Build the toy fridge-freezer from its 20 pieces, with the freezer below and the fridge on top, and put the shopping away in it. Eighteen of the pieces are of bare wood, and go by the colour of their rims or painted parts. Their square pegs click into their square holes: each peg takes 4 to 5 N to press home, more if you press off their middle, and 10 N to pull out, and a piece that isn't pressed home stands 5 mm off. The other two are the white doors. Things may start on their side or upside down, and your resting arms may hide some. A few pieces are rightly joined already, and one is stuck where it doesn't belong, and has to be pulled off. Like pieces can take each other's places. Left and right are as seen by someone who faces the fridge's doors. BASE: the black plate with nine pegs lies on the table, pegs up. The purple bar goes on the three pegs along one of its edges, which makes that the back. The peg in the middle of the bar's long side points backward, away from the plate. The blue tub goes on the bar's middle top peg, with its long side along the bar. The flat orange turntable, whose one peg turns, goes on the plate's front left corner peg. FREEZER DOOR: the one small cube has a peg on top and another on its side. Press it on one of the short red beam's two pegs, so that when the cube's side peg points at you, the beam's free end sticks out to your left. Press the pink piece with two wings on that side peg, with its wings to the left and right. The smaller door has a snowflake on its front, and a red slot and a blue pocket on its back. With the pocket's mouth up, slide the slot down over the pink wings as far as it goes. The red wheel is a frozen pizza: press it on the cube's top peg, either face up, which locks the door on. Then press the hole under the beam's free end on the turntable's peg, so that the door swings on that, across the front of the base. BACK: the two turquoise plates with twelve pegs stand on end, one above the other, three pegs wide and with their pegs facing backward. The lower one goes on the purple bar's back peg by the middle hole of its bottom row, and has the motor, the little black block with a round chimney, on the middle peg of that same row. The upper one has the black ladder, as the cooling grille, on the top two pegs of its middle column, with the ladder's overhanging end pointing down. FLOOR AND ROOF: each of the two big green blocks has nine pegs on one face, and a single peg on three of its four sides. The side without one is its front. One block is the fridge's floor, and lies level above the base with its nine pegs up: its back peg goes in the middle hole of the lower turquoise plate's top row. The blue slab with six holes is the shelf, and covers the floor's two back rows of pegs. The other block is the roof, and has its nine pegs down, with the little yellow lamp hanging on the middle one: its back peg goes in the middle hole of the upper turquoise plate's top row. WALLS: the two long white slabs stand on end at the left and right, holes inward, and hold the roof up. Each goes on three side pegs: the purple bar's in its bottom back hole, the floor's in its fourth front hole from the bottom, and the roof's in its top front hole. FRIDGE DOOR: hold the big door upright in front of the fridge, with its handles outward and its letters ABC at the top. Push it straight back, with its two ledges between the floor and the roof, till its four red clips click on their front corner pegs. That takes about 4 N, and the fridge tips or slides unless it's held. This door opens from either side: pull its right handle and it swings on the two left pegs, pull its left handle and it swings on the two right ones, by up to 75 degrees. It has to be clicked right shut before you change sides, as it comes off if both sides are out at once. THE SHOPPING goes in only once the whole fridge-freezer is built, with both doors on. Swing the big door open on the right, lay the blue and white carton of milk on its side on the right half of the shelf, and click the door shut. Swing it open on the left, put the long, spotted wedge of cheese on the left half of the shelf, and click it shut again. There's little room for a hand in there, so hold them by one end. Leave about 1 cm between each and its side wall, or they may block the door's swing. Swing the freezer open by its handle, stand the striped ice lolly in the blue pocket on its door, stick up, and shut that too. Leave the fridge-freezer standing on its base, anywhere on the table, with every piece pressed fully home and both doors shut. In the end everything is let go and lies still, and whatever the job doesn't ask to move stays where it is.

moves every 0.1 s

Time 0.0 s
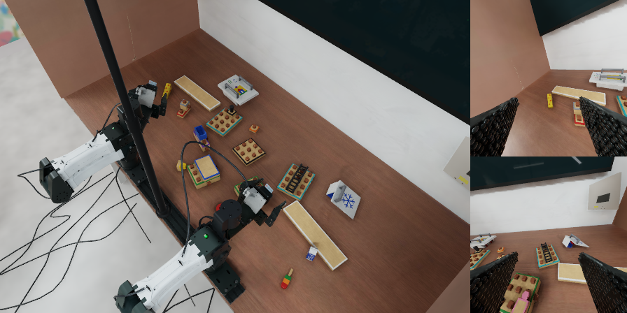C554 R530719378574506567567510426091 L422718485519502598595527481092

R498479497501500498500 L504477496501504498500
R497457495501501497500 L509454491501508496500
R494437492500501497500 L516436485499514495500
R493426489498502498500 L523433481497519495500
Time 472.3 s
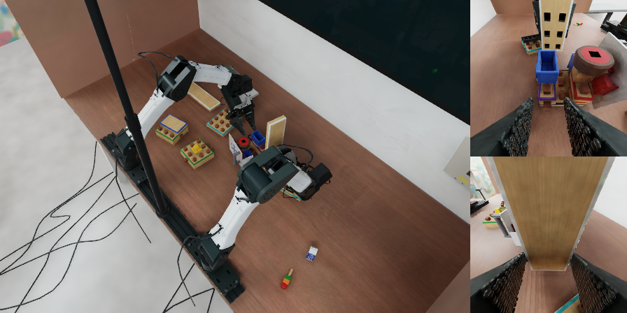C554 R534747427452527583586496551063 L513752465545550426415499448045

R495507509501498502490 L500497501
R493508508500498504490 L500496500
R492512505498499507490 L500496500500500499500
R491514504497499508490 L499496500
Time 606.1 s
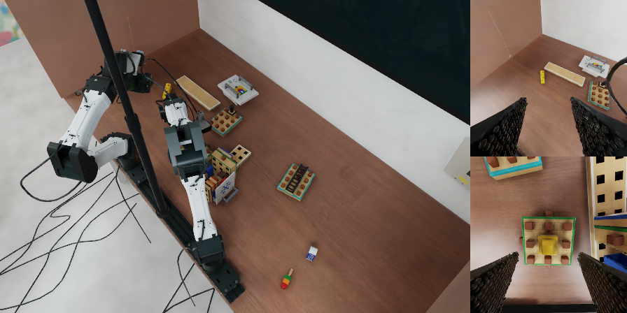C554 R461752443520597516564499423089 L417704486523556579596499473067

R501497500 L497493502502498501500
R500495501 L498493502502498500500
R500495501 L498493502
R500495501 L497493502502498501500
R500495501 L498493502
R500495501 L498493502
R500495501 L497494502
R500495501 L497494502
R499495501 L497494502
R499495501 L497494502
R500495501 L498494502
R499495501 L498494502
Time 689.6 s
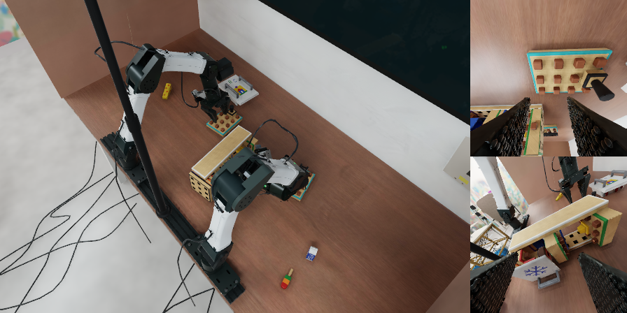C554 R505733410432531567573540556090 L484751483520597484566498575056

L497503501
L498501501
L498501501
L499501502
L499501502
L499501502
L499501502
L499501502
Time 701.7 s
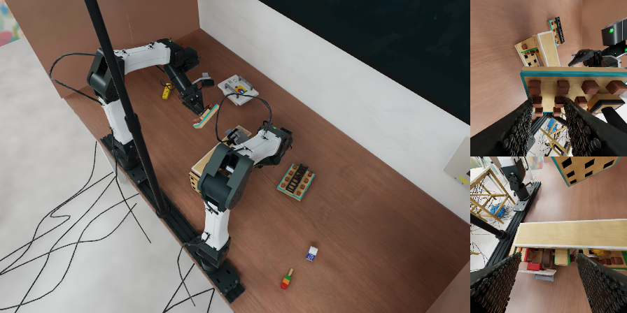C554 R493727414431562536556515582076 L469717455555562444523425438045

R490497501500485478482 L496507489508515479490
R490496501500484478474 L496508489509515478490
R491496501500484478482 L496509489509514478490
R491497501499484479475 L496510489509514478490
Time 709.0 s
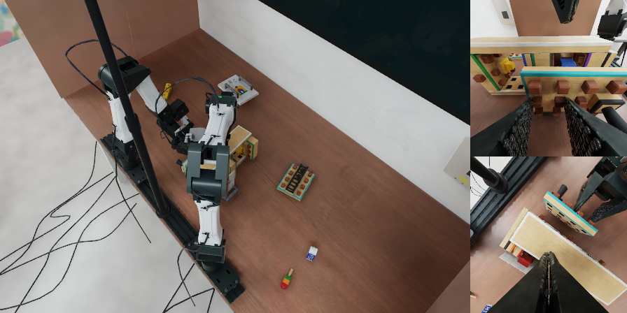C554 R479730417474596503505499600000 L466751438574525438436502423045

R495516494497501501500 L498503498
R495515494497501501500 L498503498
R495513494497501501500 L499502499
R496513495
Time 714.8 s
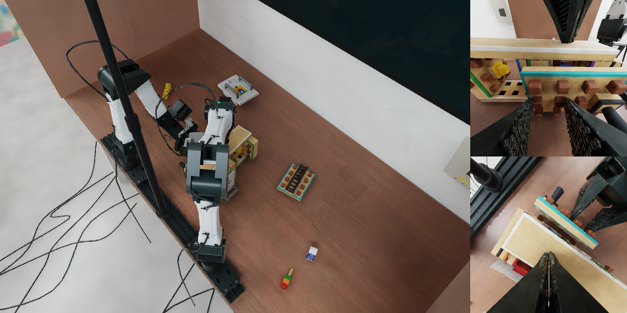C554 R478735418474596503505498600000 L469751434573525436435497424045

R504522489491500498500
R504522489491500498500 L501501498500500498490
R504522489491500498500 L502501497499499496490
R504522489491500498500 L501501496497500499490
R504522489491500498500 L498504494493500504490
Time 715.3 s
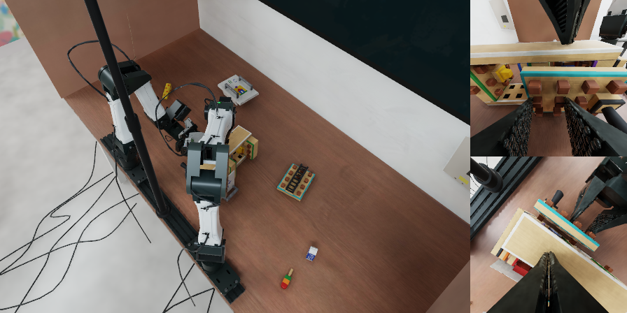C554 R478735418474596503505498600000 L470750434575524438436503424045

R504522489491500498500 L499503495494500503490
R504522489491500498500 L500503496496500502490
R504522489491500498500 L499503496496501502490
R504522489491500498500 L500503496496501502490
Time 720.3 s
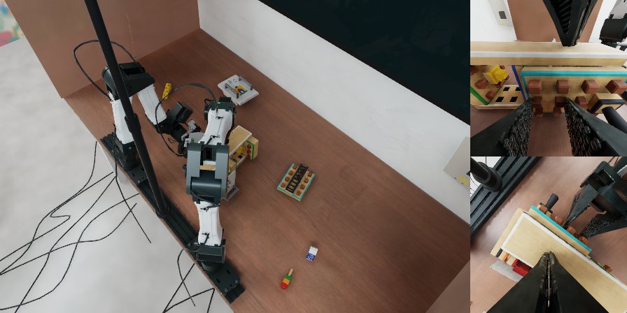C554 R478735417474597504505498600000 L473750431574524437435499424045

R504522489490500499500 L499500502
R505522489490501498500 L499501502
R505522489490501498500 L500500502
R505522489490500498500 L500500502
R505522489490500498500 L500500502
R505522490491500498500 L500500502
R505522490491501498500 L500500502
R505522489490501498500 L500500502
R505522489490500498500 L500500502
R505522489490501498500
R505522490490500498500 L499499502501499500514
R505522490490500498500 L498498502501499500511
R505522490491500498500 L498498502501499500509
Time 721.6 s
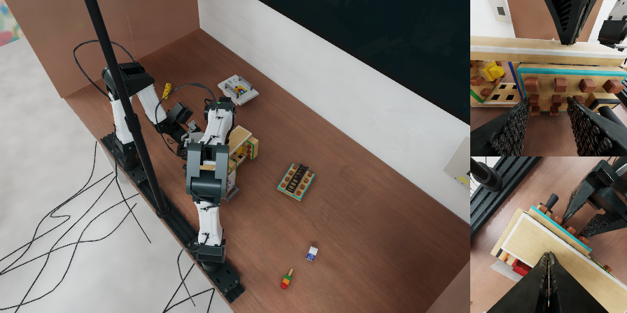C554 R478735417474597504505498600000 L472751430573525436435495424056

R505522490491501498500 L501496504503498498500
R505522490490501498500 L502496505504499497500
R505522489490500498500 L502496504503499497500
R505521490490500498500 L502496505504499497500
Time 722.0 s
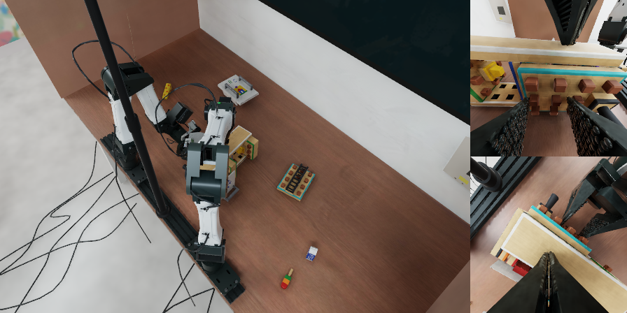C554 R478735417474597504505498600000 L472751430573525436435494424056

R505522490491500498500 L502496504504499497500
R505522490491501498500 L502496504504499497500
R505522490490500498500 L502496504504499497500
R505522489490500498500 L502496504504499497500
R505522490490500498500 L502496504504499497500
R505522490491500498500 L502497504504499497500
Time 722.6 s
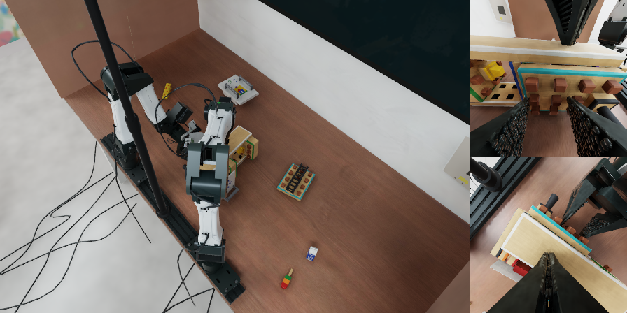C554 R478735417474597504505498600000 L472751430573525436435494424056

R505521490491500498500 L502497504504499497500
R505522490490501498500 L502498504503499497500
R505522490490500498500 L502498504503499497500
R505522490491500498500 L501498504503499498500
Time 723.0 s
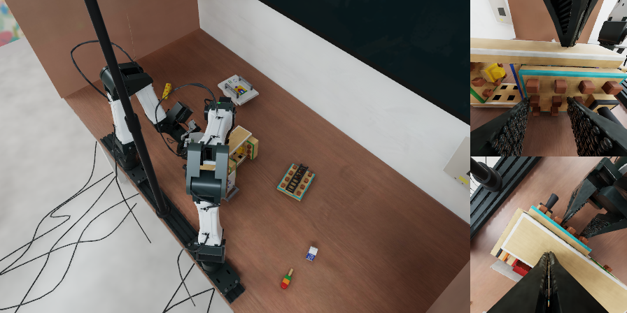C554 R478735417474597504505498600000 L472750431573525436435495424056

R505521490491500498500 L501499503503499498500
R505522490490501499500 L501498504503499498500
R505522490490500499500 L502498504504499497500
R505522490491500498500 L502498504504499497500
R505522490491500498500 L502498504504499497500
R505522490490500498500 L502498504504499497500
R505522489490501498500 L502498504504499497500
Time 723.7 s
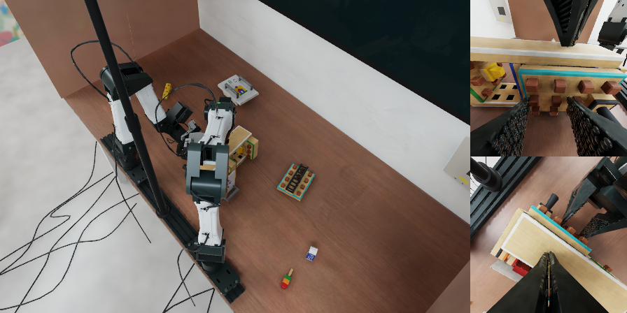C554 R478735417474597504505498600000 L472750430573525436435495424056

R505522490491500498500 L502498504504499497500
R505522490491500498500 L501499503503499498500
R505522489490500498500 L501500502
R505522489490500498500
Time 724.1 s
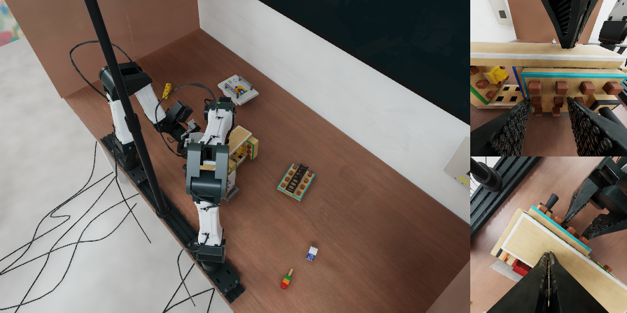C554 R478735417474597504505498600000 L472750431574524437435498424056

R505522490490500498500 L500502501
R505522490490500498500 L500502501
R504507495494500499500
R503493500498500500500 L500502500
R503479505501500501500
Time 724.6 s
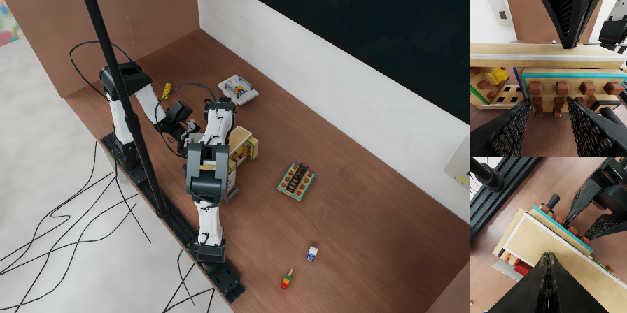C554 R478735417474597503505499600000 L472749431574524437435499424056

R506470506503502501500 L499502499
R509464510506505501500 L499503499
R513472501506512501500 L499503499
R519478496506520502500 L499503499
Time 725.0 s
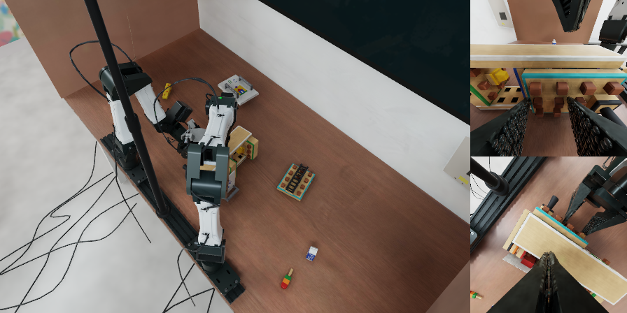C554 R480728416474596504511499599000 L472749431574524437435500424056

R521480492507524502500 L499503499
R521484490506526503500 L499503499
R520487490506527503500 L499502500
R520488490506527503500
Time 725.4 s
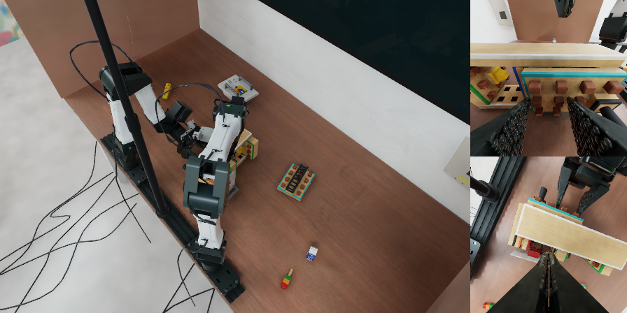C554 R487725412475596516536493593000 L472750431574524437435500424056

R520488490505527503500
R520487490505527504500
R520488491505528504500 L498495504
R521488491506528503500 L496488508
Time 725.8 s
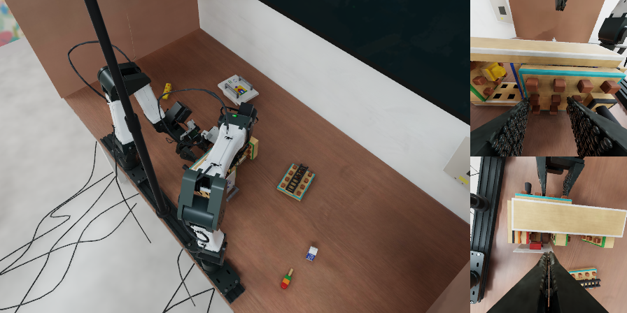C554 R493723409479594527560490579000 L470750431573526437436493423056

R521488490506528503500 L497481513503500496500
R522488489506528503500 L499477513506501492500
R522489489505527503500 L502470512507502491500
R523489489505527503500 L505464510507502492500
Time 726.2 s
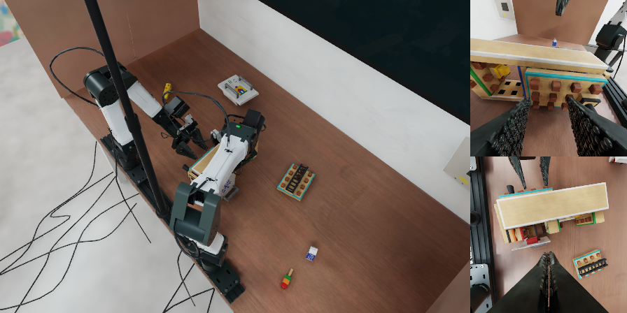C554 R500721406486592537580488559000 L468745433573528438438491422056

R521491490504525502500 L515458507508502493509
R520491491504523501500 L523456502508501496509
R519492492504521501500 L527458498506500501505
R515493494503515500500 L519473498502499504500
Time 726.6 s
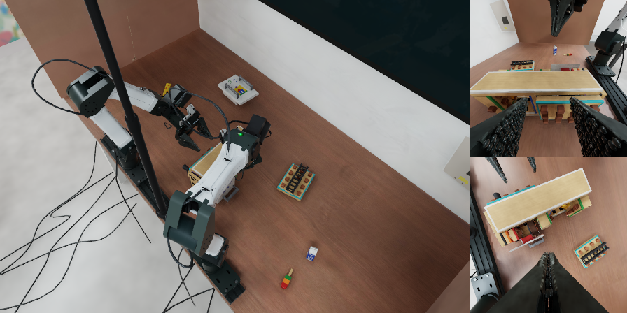C554 R504719403492590543591489541000 L473731433573530439436502424064

R515493493502515500500 L522477499502498507508
R517493493503516500500 L527477497503497508508
R520492491503519499500 L535468496506497507500
R521492490503520499500 L539470496506496509508
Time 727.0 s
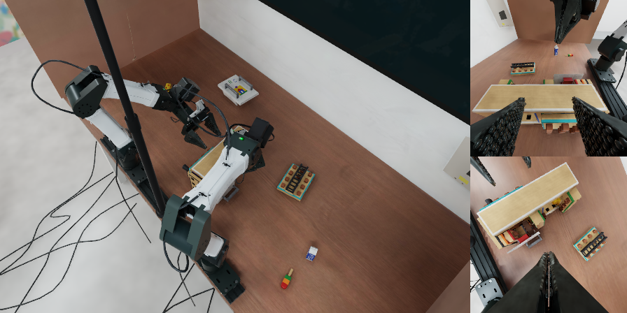C554 R508718401497589546596489527000 L481724431570538440435499424073

R521491490503520499500 L542476497507495510508
R521492490503520499500 L542482498507495511500
R520492490503520500500 L544490498507494512508
R520492490503520500500 L546492497508494512508
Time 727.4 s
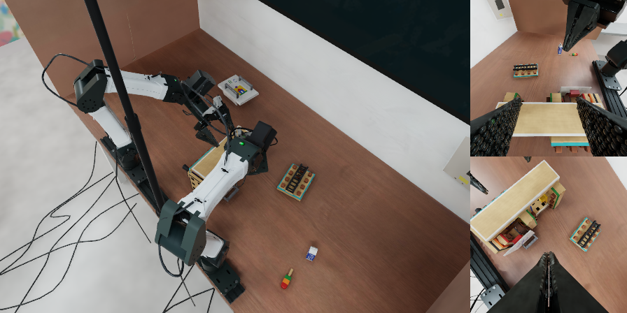C554 R512717399505587549599490509000 L493717428566549444436497423084

R521492490503520499500 L547493497509494511500
R521492490504520499500 L547499497509494510500
R521492489503521499500 L548505497510494510500
R520492488503521500500 L547510497510495511500
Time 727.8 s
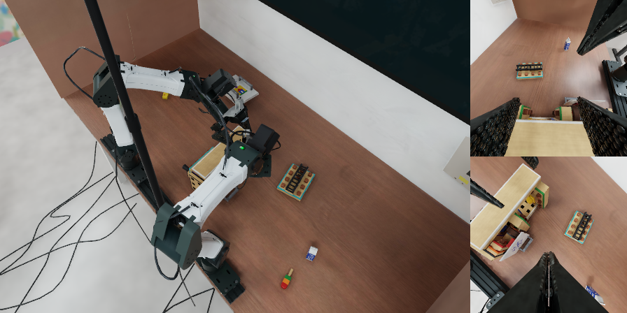C554 R516716397511586550599491493000 L505716425562560449439497421086

R521492488503521500500 L546515497510495510500
R521492488503521499500 L546518496510495509500
R521492489503520499500 L543521496509495509500
R521492488503521499500 L541525495508496508500
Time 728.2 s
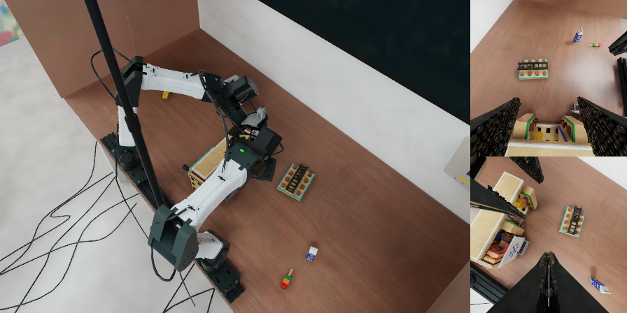C554 R521714394520585550596494473000 L520722423555572458441497419086

R522491487503521499500 L540528496508496508500
R521491487503521499500 L537530495508496508500
R521490488504521499500 L536533495508497507500
R522488488504521498500 L534535495507497506500
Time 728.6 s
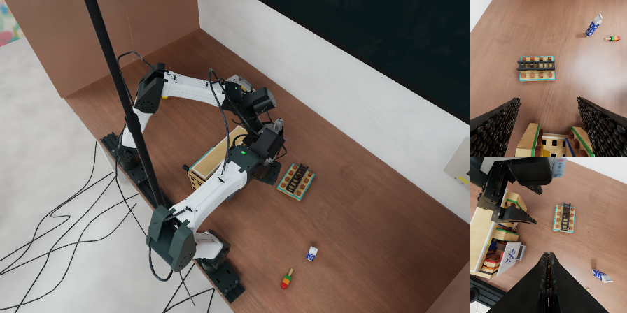C554 R525713392527584548589497455000 L530731421549579464443498418086

R522488488504521498500 L532536495507497506500
R522487488504520498500 L527537495506497506500
R521487489504519498500 L523534496505498504500
R519486491504517497500 L518530496504498503500
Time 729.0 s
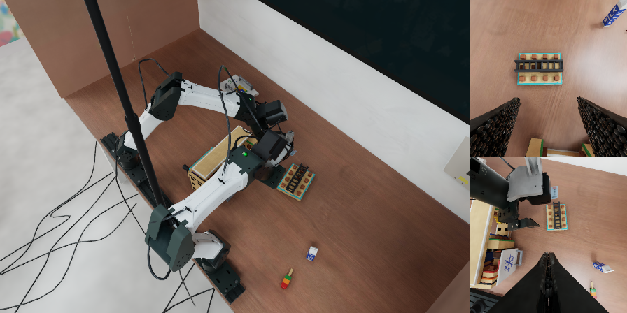C554 R529713390533583545582499442000 L537741420545584469445499417086

R517485492503514497500 L516525497503498503500
R516485492503512497500 L515520496503499502500
R515485493502510496500 L513517496
R513487495502508496500 L510516495
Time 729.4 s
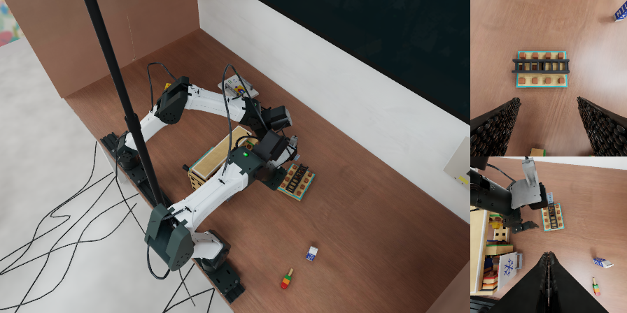C554 R531713388536583543575501434000 L540746420543585471446499416086

R511488496501506496500 L510516494
R510489496501505496500 L510515493
R510491496500504496500 L511515493
R509492496500503497500 L511514493
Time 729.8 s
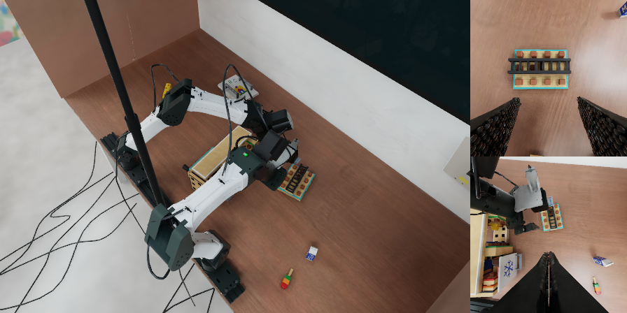C554 R531713388537583542574501433000 L541749419542586471446499416086

R509493496500503497500 L511512494
R509493496500503497500 L509510495
R508493497500503497500 L509508496
R508493497500503497500 L508507496
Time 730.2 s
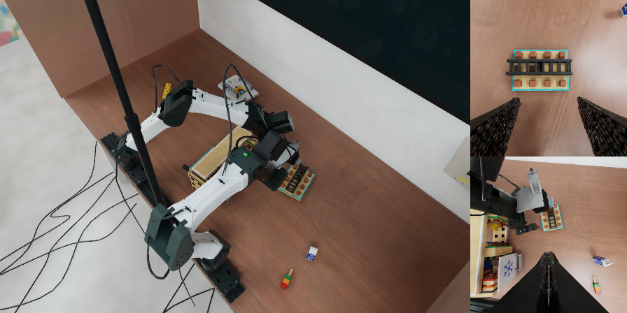C554 R532713388537583542574501433000 L541750419542586471446499416086

R508493497500503497500 L508507496
R508493497500503497500 L508508496
R508493497500503497500 L508508496
R507493497500503497500 L508508496
R506493499500502497500 L507508496
R505493500 L507507496
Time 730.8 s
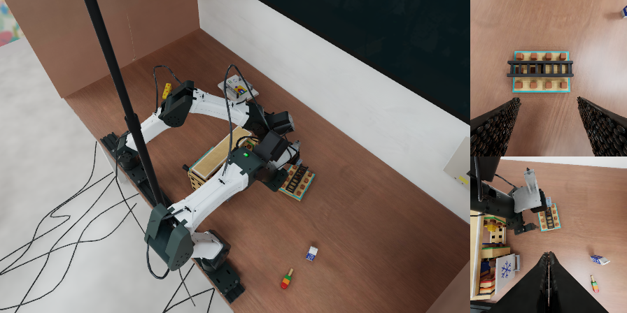C554 R533713387539583540572500431000 L542751419543586472446499416086

R504493501 L504507497
R503493501 L505505497
R503493501 L505504498
R503493501 L504505498
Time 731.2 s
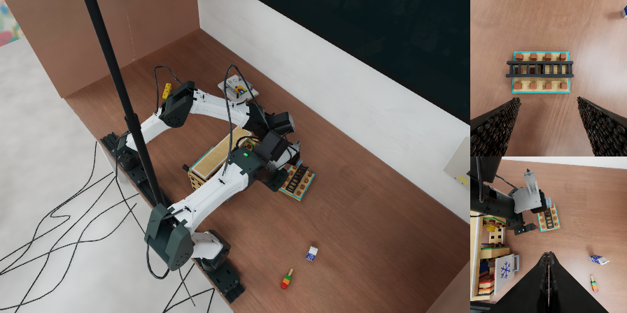C554 R533713387539583540572499431000 L543751418543586472446499416086

R503493501 L504505498
R503493501 L503505497
R503493501 L503505498
R503493501 L503505497
R502494501 L503505498
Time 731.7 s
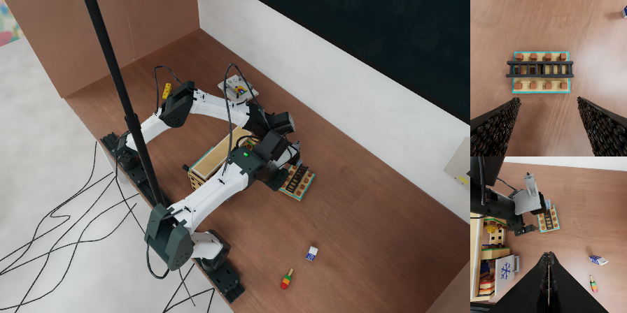C554 R533711387540582541572499431000 L543751418543586472446499416086

R501497501 L503505498
L503505497
L503505498
L503505498
L503505498
L503505498
L503505498
L503505498
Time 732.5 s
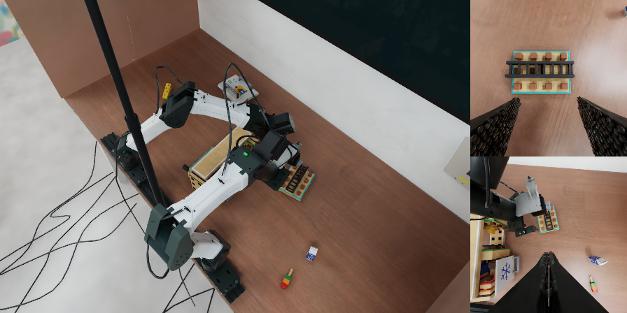C554 R534711387541582541572499430000 L543752418542586472446499416086

L502503498
L502501499
L502499499
L502499499
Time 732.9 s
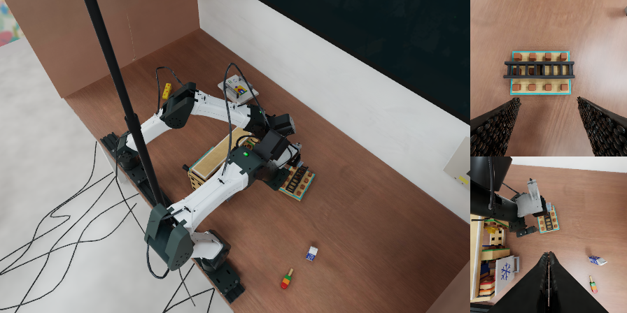C554 R534711387541582541572499430000 L543752418542586472446500416086

hold
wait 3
L502506499
L503512498
L504516496
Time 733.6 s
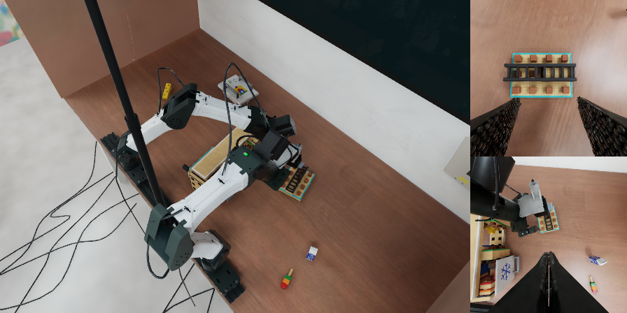C554 R534711387541582541572499430000 L544753418543586472446500416086

L503516496
L503512497
L504507498
L505505498
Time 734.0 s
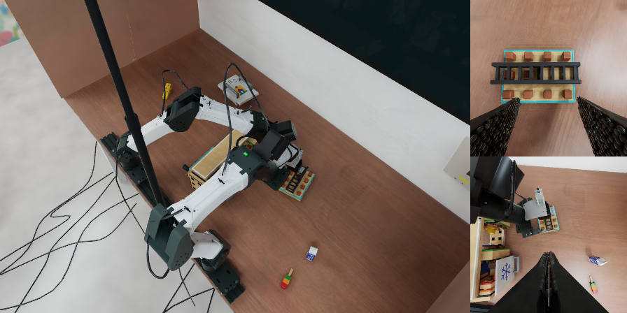C554 R534711387541582541572499430000 L545758416542586472446500416086

L504504498
L503506498
L503506498
L503505499
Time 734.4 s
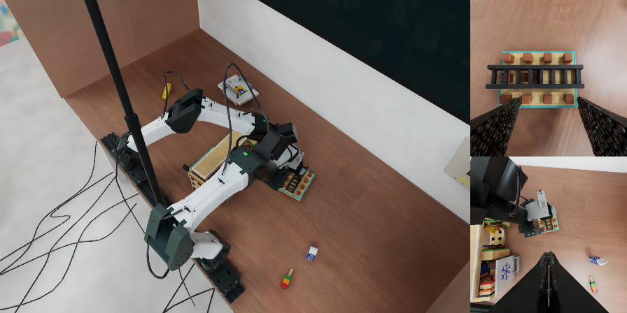C554 R534711387541582541572499430000 L546760416542586472446500416086

L502503499
L502501499
hold
hold
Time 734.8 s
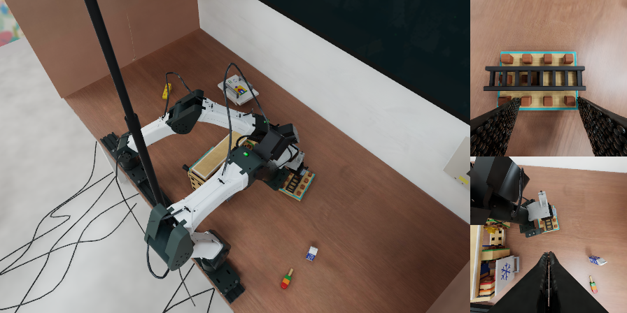C554 R534711387541582541572499430000 L547761415543586472446500416086

hold
L500501502500499500460
L500501504500499500460
L500501504499499501460
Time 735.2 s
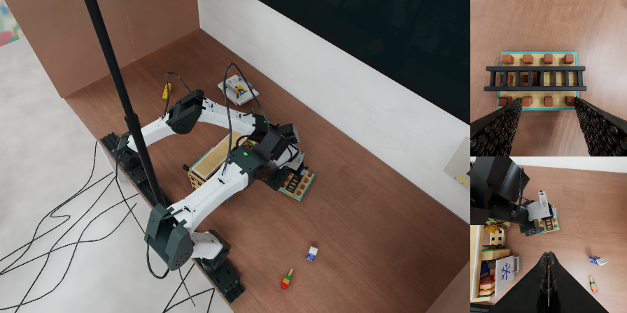C554 R534711387541582541572499430000 L547761415543586472446500416077

L500500504500500501460
L500500503500500500460
L499500503
L498501504
L498500504
L498500503
L498501503
L498501504
L498501504
L498501503
L498501503
L498501504
L498501503
L498500503
L498501504
L498501504
L498501504
L498500503
L498501503
L498501503
L498501503
L498501503
L498501502
L498501502
R497502507499496501500 L498494502
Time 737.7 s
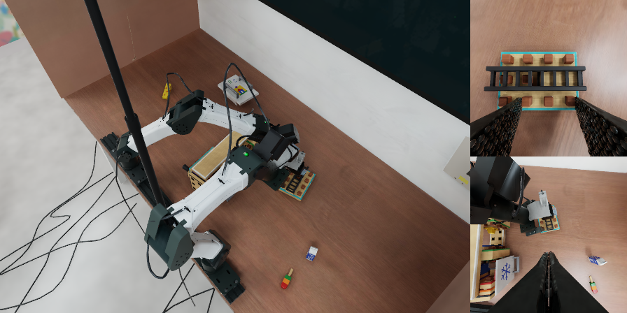C554 R534711387541582541572499430000 L548761415543586472446500416077

R494504514499491501500 L498487502
R491506519498488501500 L499481501499500499490
R489507521498486501500 L499475501
R486507528498481501500 L498465507498498499490
